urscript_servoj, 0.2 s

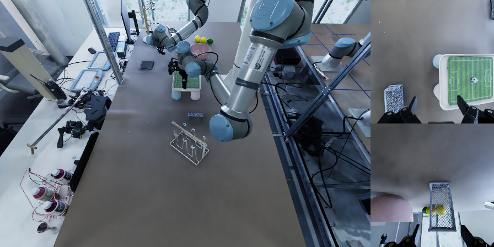R joints 51 -34 45 -139 111 -27, 533 -458 106, -66 -59 -46, 66 -75 0, 83. L joints -42 -113 -115 -92 -124 -64, 417 210 206, -1 -20 -98, -2 -98 20, 88. Camera 376 1125 1004, 3 -58 -81, -100 -4 -1
servoj([0.8868, -0.5956, 0.7810, -2.4245, 1.9311, -0.4790]) # right
rq_move(13) # right
servoj([-0.7348, -1.9689, -2.0145, -1.6074, -2.1672, -1.1139]) # left
rq_move(0) # left

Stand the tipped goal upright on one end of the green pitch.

servoj([0.9313, -0.8262, 1.2128, -2.3769, 2.0262, -0.4081]) # right
rq_move(0) # right
